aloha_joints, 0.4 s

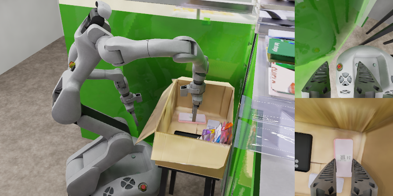R joints 54 -26 -137 -89 6 14 49, 494 -125 -24, 0 1 -100, 36 93 1, 65. L joints 93 -2 2 -124 1 66 2, 199 211 -258, 26 0 -97, 0 -100 0, 119. Base. Camera -104 -1378 1037, 20 80 -56, 97 -24 0
[1.623, -0.028, 0.033, -2.158, 0.012, 1.147, 0.029, 0.99, 0.936, -0.459, -2.399, -1.546, 0.096, 0.247, 0.847, 0.54, 0.000, 0.000, 0.000]

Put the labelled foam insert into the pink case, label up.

[1.623, -0.028, 0.033, -2.158, 0.012, 1.147, 0.029, 0.99, 0.942, -0.462, -2.405, -1.565, 0.086, 0.224, 0.838, 0.60, 0.000, 0.000, -0.001]
